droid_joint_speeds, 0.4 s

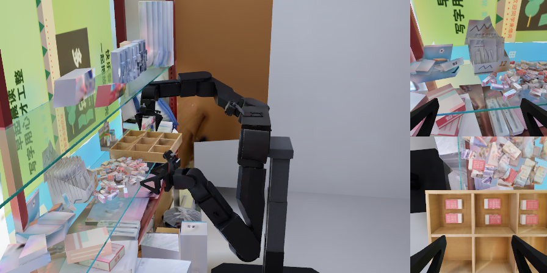R joints -107 44 109 -67 -101 64 68, 614 -245 147, 2 33 -95, 100 -9 -1, 79. L joints 4 -20 17 136 33 -2 -58, 496 280 142, 98 -15 -9, -15 -99 0, 99. Torso joints 100. Base. Camera 163 1639 806, 9 -94 -34, -100 -9 0

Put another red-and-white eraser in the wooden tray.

[-0.02, 0.00, 0.00, 0.00, -0.02, 0.00, 0.00, 0.20, 0.00, 0.00, 0.00, 0.00, 0.00, 0.00, 0.00, 0.01, 0.000, 0.000, 0.000, 0.000]
